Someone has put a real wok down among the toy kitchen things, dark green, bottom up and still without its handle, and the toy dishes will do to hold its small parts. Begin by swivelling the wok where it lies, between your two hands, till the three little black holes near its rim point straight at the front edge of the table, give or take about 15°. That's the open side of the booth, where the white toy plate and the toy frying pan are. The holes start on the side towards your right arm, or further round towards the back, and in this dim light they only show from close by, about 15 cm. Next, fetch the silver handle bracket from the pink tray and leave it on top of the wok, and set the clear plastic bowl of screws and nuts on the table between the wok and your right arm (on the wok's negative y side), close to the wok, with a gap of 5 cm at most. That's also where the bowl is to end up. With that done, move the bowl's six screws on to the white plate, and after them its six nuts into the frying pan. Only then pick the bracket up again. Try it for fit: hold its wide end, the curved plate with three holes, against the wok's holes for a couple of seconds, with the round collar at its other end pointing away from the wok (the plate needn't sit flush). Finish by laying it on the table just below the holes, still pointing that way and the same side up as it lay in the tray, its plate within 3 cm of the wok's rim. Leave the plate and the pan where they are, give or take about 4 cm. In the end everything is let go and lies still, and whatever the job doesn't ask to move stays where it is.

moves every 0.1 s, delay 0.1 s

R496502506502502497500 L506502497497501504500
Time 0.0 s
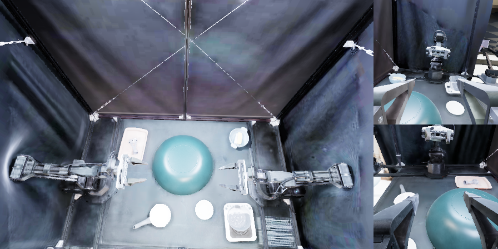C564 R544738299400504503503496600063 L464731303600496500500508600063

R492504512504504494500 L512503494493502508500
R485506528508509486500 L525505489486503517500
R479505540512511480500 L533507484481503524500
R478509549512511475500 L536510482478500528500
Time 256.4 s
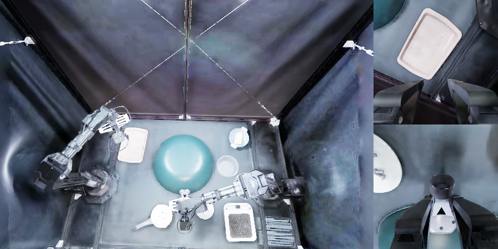C564 R507800278504599514400505495019 L418758363500600502589499546036

R494489504500501504490
R493487505500501504490
R494488504500501504490
R494488504500501504490
R493488504500501504490
R494488504500501504490
R494487504499501504490
R494488505500501504490
R494487504500501504490
R494488504499501504490
R494487505500501504490
R493487504500501504490
R493487504500501504490
R493487504500501504490
R493487504499501504490
R494487505500501504490
R493487504500501504490
R493487504500501504490
R494488504499501504490
R493487504500501504490
R493487505500501504490
R493487504500501504490
R493487505499501504490
R493487506499501504490
R493487508500501504490
R493487511500501504490
R493487510499502504490
R493487510500502504490
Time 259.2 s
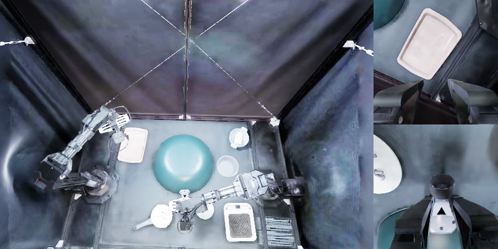C564 R507801278504599514400505494019 L418758363500600502589499546036

R493487510500502504490
R493486510500502504490
R493487510500502504490
R493486510500502504490
R492486510499502504490
R493487510500502504490
R493487510500502504490
R493487510500502504490
R493487510500502504490
R492486509500502504490
R493487510500503504490
R492487511500502504490
R493487509500502504490
R493487511500502504490
R493487510500502504490
R493487510500502504490
R493487510500502504490
R493487509500502504490
R493487510500502504490
R493487510500502504490
R493487510500502504490
R493487509500502504490
R493487510500502504490
R492486510500502504490
R493486510500502504490
R493487510500502504490
R493487509500502504490
R493487509500502504490
R492486510500502504490
R493487510500502504490
R493487510500502504490
R493487509500502504490
R493487510500502504490
R492486509499502504490
R493487509500502504490
R493487509500502504490
R493487509500502504490
R493487507500502504490
R493487503500502504490
R493487495500502504490
R494488488500502504490
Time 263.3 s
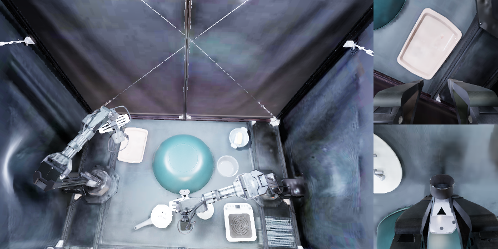C564 R507801278504599514400505495019 L418758363500600502589499546036

R494490481498501504490
R494492476496500504490
R494497479492500503490
R494502486489500502490
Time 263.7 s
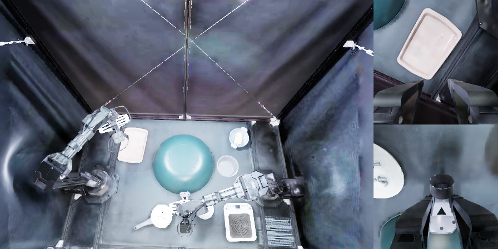C564 R507800274503599512400504496019 L418758363500600502589499546036

R494505492490500502490
R496507498491501501490
R497508500495501501490
R497507501497501501490
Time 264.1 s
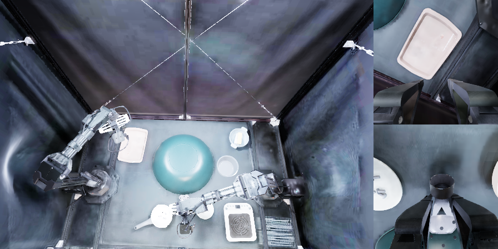C564 R506802271502600502400502495019 L418758363500600502589499546036

R497507501
R497506501
R497504501499501501515
R498502500500500501515
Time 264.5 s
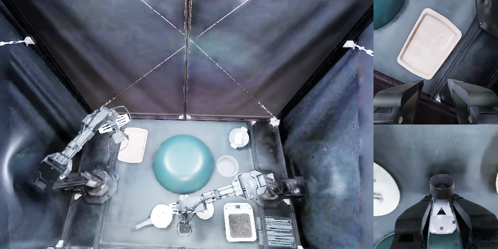C564 R506805271502600500400502496019 L418758363500600502589499546036

R497499500499501501512
hold
R498499500
hold
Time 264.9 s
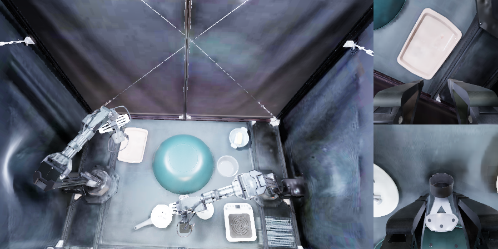C564 R506806271502600500400502496031 L418758363500600502589499546036

R498499501
R497499501
R497498500
R497498501
R497498500
R497498500
R497499500
R497499501
R497499501
R497498500
R497498501
R497498500
R498499500
R497498500
R497498500
R498499500
R497498500
R497498501
R497498501
R497498500
R497498501
R497492500
R497485500
R496471500
R494456500
R494445498499500504500
R494441499499500504500
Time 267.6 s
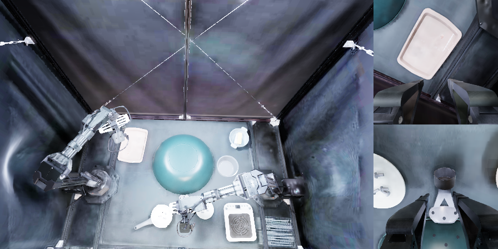C564 R507800271505600501400505496031 L418758363500600502589499546036

R506445499499502504500
R518450497499503504500
R534456496499506504500
R546462495500507503500
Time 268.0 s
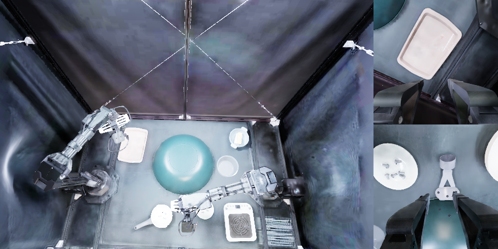C564 R511785272503600500400503499031 L418758363500600502589499546036

R553465492499507502500
R554467491499506502500
R555469494499507502500
R556470494500507501500
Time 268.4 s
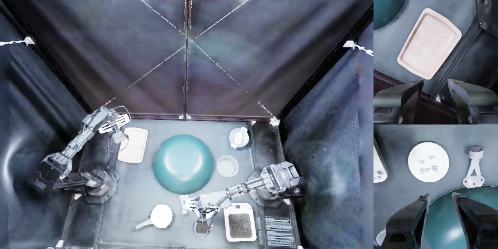C564 R529774271502600500400502509031 L418758363500600502589499546036

R536480494500504501500
R517490495
R504496497
R501497498
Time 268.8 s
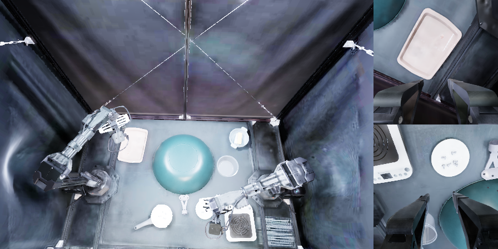C564 R540768270502600501401502514031 L418758363500600502589499546036

R500497498
R500497497
R500497498
R500497498
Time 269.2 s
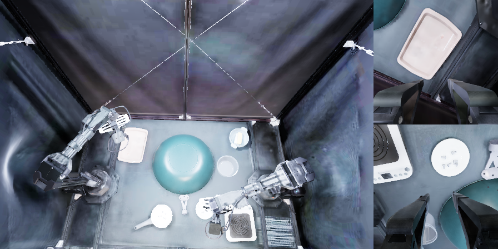C564 R540768270502600501401502514031 L418758363500600502589499546036

R500498498
R500498498
R500498498
R500498498
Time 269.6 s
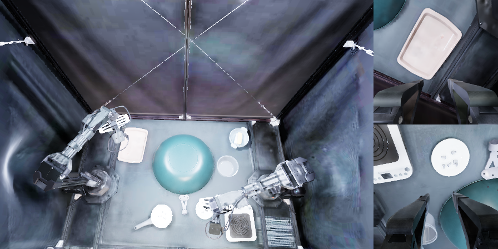C564 R540768270502600501401502514031 L418758363500600502589499546036

R500498498
R500498498
R501499497
R500498498
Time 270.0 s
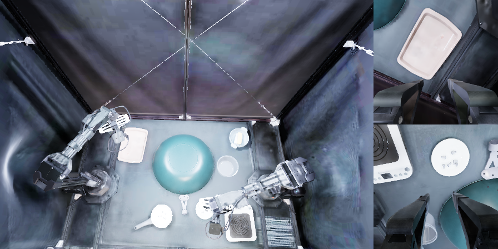C564 R540768270502600501401502514031 L418758363500600502589499546036

R500498498
R500498497
R500498498
R500498498
R500498498
R500498498
hold
R500498498
R500498498
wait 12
done
